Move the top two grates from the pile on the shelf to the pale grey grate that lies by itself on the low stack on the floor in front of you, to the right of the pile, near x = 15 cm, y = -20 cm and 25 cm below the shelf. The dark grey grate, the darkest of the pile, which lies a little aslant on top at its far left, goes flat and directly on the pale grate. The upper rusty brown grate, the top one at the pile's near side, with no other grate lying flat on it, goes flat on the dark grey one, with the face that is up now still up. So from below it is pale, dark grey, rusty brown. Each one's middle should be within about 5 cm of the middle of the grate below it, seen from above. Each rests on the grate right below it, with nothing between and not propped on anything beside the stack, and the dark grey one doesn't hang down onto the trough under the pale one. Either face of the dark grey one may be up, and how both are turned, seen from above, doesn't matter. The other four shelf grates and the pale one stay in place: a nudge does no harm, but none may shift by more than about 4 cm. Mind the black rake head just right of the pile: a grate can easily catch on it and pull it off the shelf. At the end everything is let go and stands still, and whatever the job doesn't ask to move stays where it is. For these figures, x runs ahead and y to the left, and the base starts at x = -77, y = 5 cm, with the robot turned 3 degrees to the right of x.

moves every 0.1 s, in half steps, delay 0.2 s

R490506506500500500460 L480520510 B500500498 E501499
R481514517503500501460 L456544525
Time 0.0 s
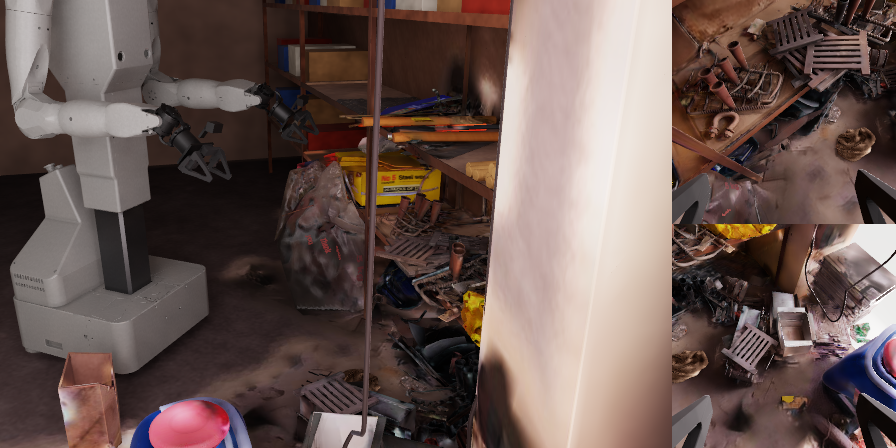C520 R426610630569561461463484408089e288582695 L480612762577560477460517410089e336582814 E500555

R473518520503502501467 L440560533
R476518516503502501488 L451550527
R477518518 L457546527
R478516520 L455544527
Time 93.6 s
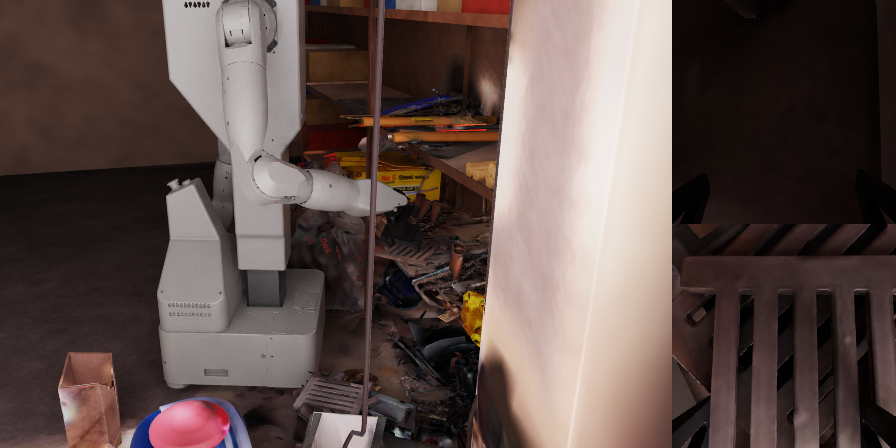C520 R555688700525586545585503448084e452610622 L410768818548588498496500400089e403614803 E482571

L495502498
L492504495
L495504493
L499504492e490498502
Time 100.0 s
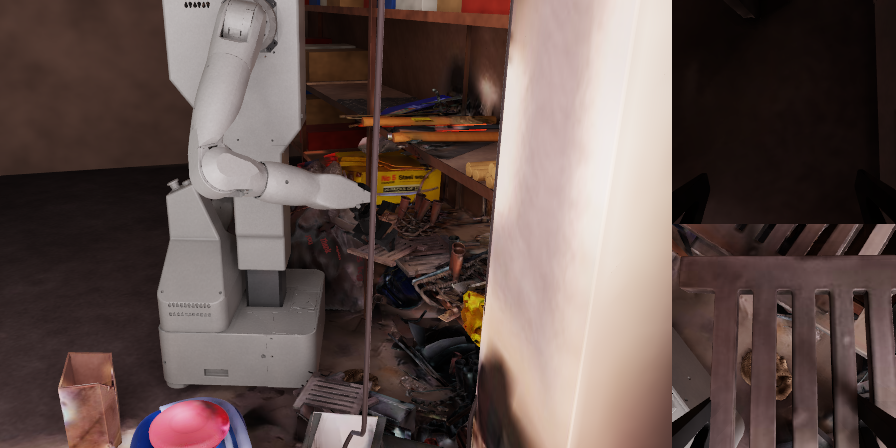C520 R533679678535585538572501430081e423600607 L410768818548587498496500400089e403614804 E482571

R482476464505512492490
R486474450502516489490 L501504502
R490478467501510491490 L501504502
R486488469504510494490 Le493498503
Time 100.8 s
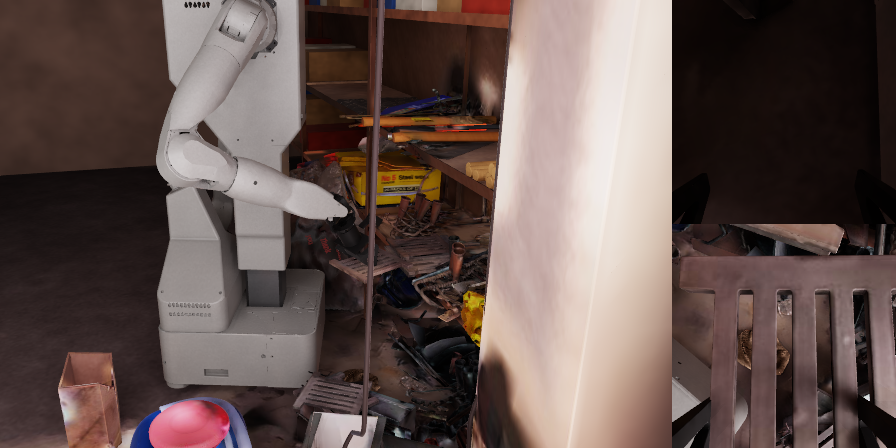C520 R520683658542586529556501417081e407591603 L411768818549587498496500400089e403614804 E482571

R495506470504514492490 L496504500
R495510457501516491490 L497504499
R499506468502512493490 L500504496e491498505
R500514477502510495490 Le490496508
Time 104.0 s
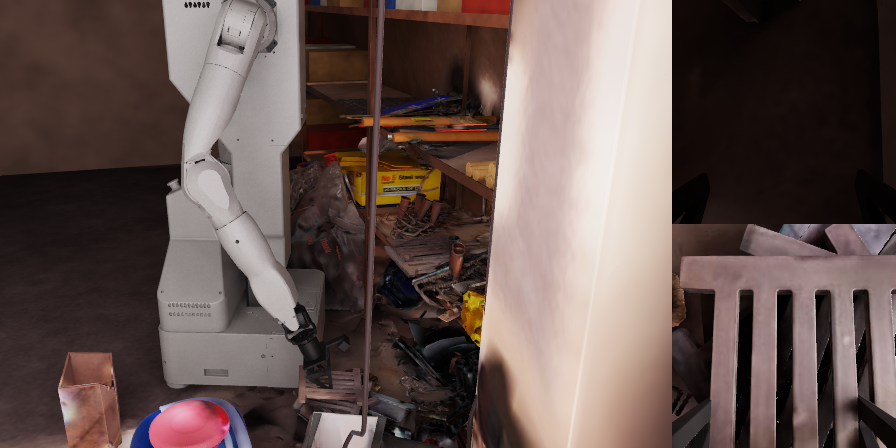C520 R495755617542591502504500400081e415614634 L410768818548588498496500400089e403614804 E482571

R531506497500498494490
R532498499500498494490
R527496498500498494490
R522498501
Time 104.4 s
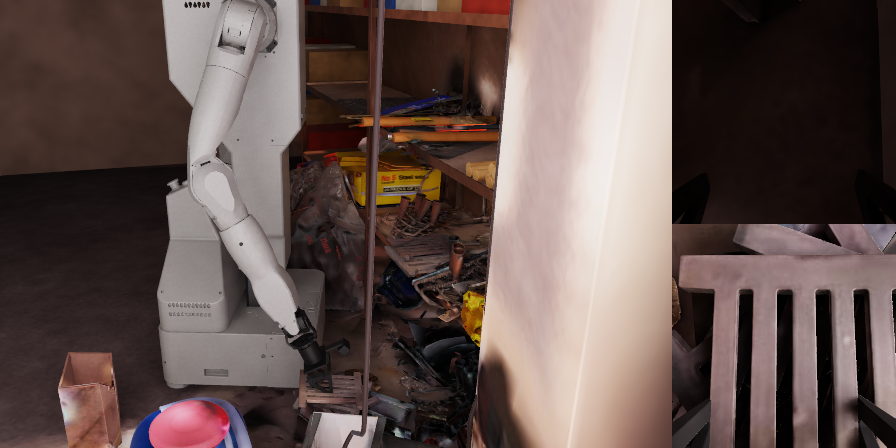C520 R496757618543590502503501400081e418615635 L410768818548588498496500400089e403614804 E482571

R516502503
R514504503499498498490
R512504504
R514500497
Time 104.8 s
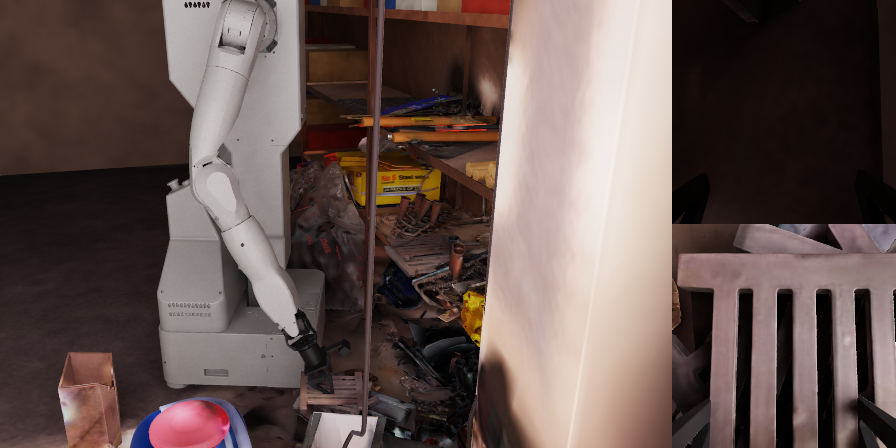C520 R496758618544590503504502400081e419616636 L410768818548588498496500400089e403614804 E482571

R516498496
R516498496
R516498498
R516498498
R516498496
R516498496
R516498498
R516498498
R516498496
R516498496
R516498498
R516498496
R516498498495500498514
R517498500495500498506
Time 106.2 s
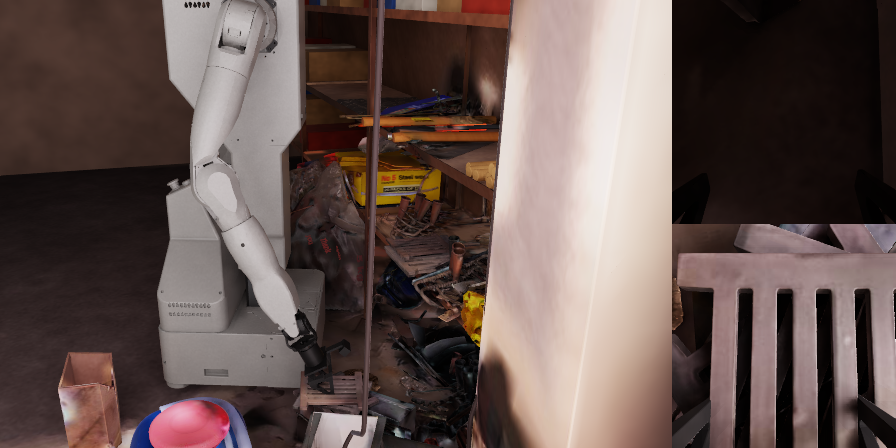C520 R496758618544590504504502400081e420616636 L411768818548588498496500400089e403614804 E482571

R515480499496500500505
R500500500500500500500 B500500500
R500500500500500500500 B500500500
R489504493
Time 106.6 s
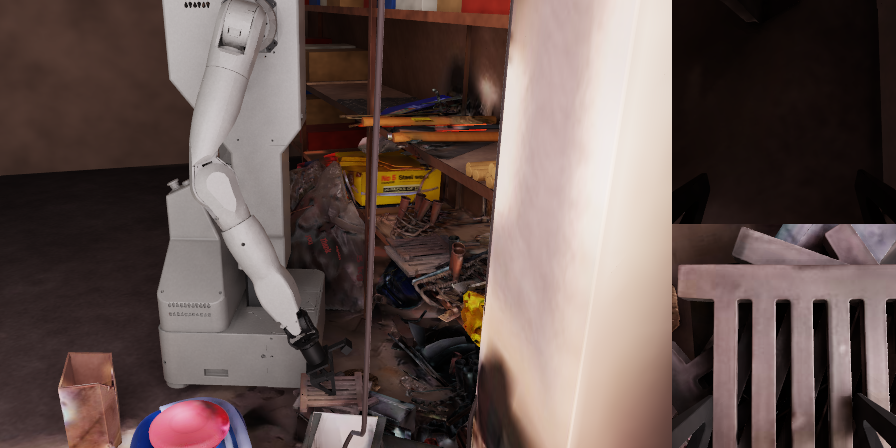C520 R499756618546589502504501400085e419616636 L411768818548588498496500400089e403614804 E482571

hold
hold
hold
hold
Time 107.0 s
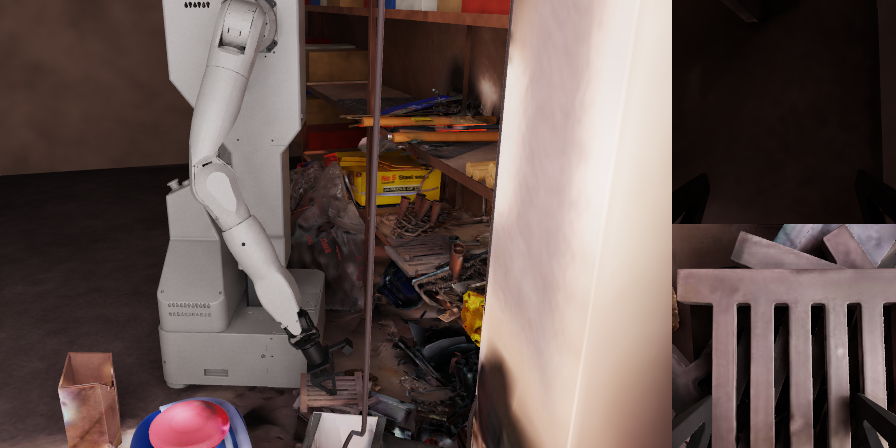C520 R498757617544590501503500400085e419616636 L411768818548588498496500400089e403614804 E482571

hold
hold
hold
R500488500
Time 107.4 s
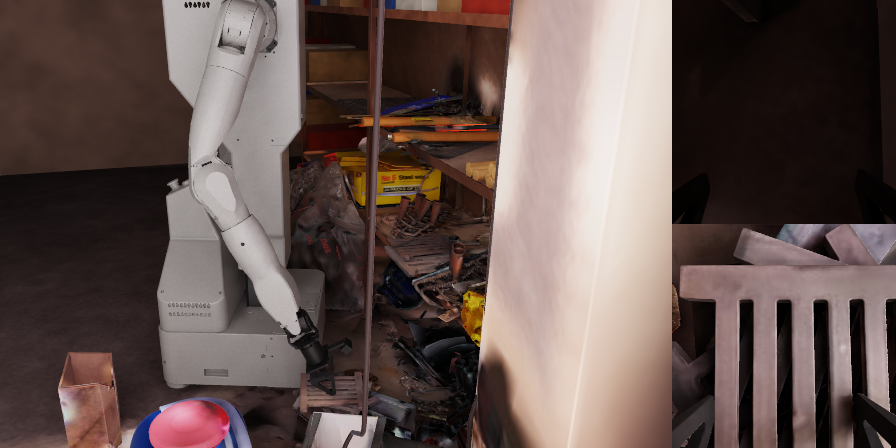C520 R498757618544590502503500400085e418615635 L411768818548588498496500400089e403614804 E482571

R500474500
R497468497
R490470495
R486444497
R484416497
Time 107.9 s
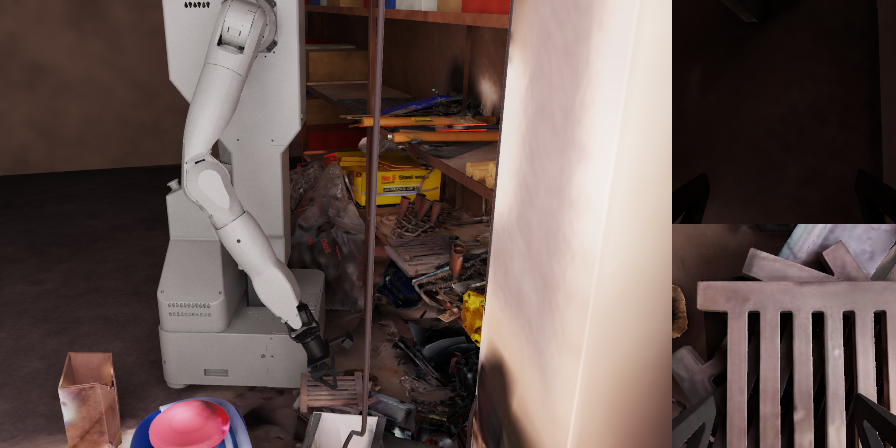C520 R498751618544590502503500400085e411612632 L411768818548588498496500400089e403614804 E482571

R479400495
R471402492
R471402496
R473402502
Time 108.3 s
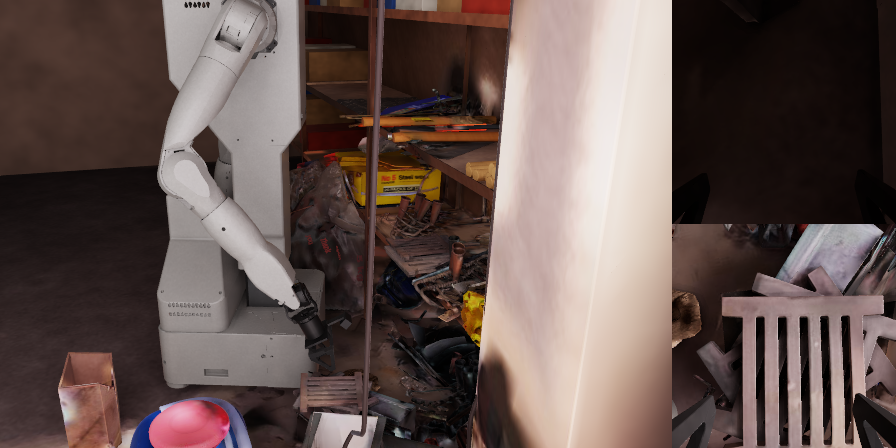C520 R497734617545589501502500400085e400605626 L411768818548588498496500400089e403614804 E482571

R482444503
R486486503e483492500
R494506500e496506508
R498506507
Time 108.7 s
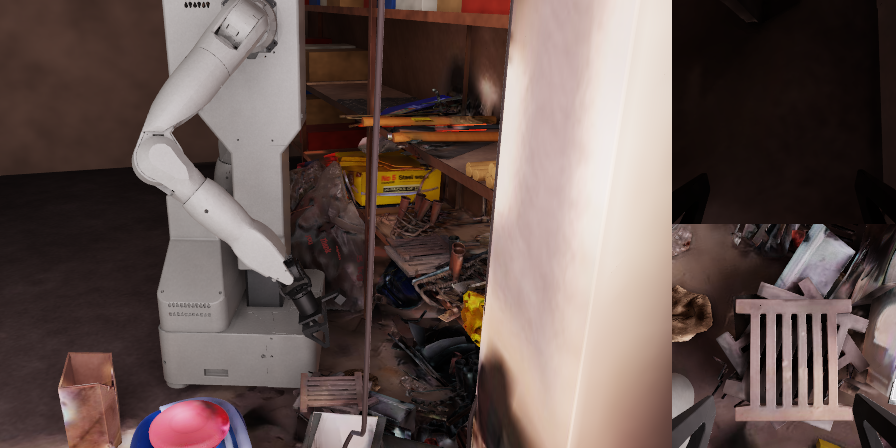C520 R493718615544590501503499400085e389596619 L411768818548588498496500400089e403614804 E482571

R500506504
R501504502
R501504502
R501504502
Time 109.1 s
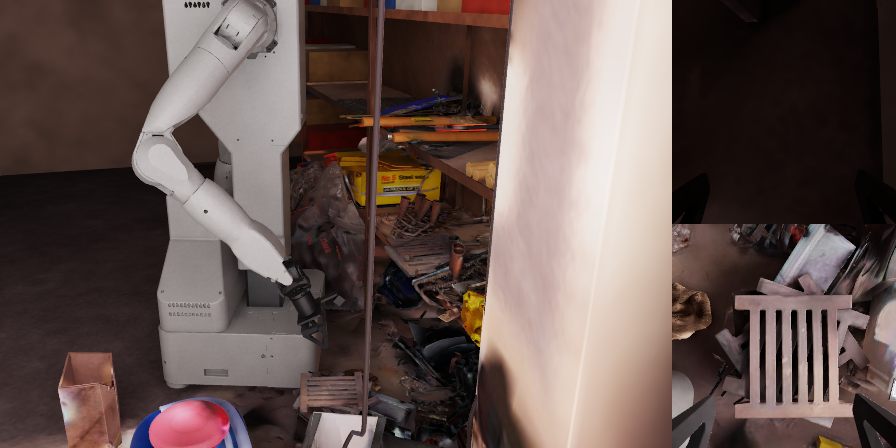C520 R493719616544590501503500400085e389596620 L411768818548587498496500400089e403614804 E482571

R501504502
hold
R501504502
hold
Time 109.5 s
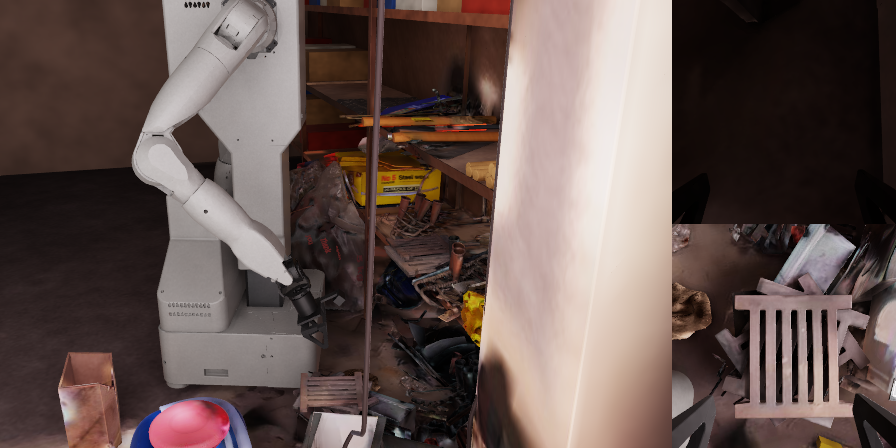C520 R493719616544590501503500400085e389596620 L411768818548587498496500400089e403614804 E482571

hold
hold
hold
hold
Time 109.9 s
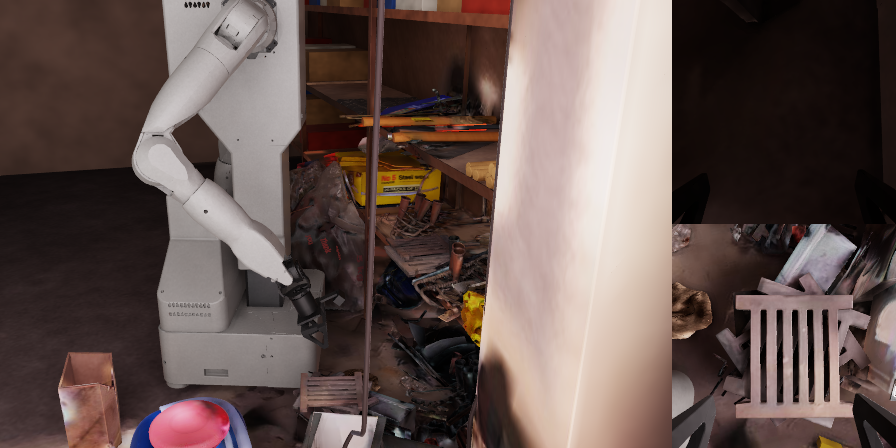C520 R492719616544590501503500400085e389596620 L411768818548587498496500400089e403614804 E482571

hold
hold
hold
hold
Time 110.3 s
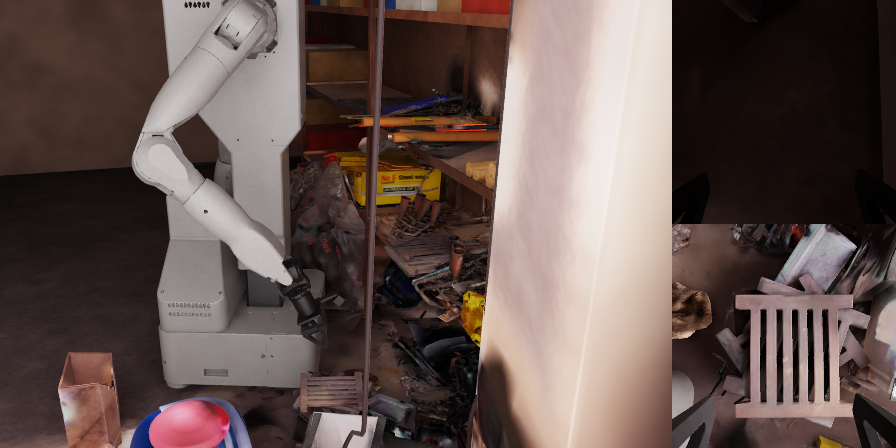C520 R492719616544590501503500400085e389596620 L411768818548587498496500400089e403614804 E482571

done
